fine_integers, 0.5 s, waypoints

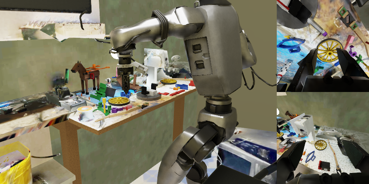R 164 -276 203, 90 36 -25, 37 -93 -3, 82. L 241 148 53, -8 4 -100, -69 72 9, 43. Camera -363 749 302, 64 -71 -29, -74 -67 0
16450,-27630,20286,-22705,-4099,-17397,8177,24133,14809,5255,11569,-28490,-1017,4250

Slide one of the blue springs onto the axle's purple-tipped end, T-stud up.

16450,-27617,20301,-22698,-4108,-17401,8180,29338,10251,5114,14363,-30239,-2704,4328
